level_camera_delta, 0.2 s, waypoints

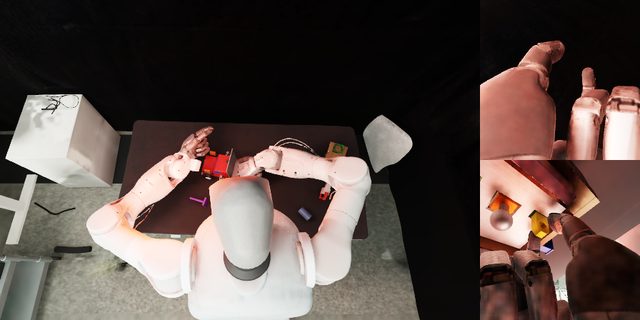R 24 1171 385, -3 100 -2, 96 2 -27, 18, tips -50 -79 195, -47 -105 195, -28 -77 96, -8 -81 90, 9 -89 81. L -125 977 539, 86 -38 33, 10 77 63, 35, tips -54 71 196, -53 115 196, -29 79 95, -10 81 92, 9 88 82. Camera 1248, 0 92 38, 100 0 0

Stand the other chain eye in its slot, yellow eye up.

R501490501500500500502t500499500i500501500 L500501500500500500502t500501500i500499500
